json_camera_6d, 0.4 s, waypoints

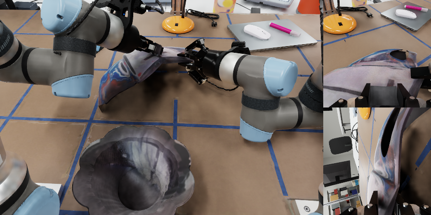R 64 -152 678, -61 -28 74, 14 88 45, 22. L -20 -179 660, 56 -1 83, 77 39 -51, 39. Camera 481, -1 -68 -73
{"right": {"position": [0.064, -0.152, 0.678], "rotation": [0.780, -0.377, 0.499, 0.137, 0.881, 0.452], "gripper": 0.022}, "left": {"position": [-0.020, -0.179, 0.660], "rotation": [0.320, -0.919, -0.229, 0.767, 0.393, -0.507], "gripper": 0.039}}

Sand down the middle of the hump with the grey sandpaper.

{"right": {"position": [0.064, -0.152, 0.677], "rotation": [0.780, -0.377, 0.499, 0.137, 0.881, 0.452], "gripper": 0.000}, "left": {"position": [-0.029, -0.186, 0.669], "rotation": [0.308, -0.928, -0.210, 0.772, 0.373, -0.516], "gripper": 0.000}}
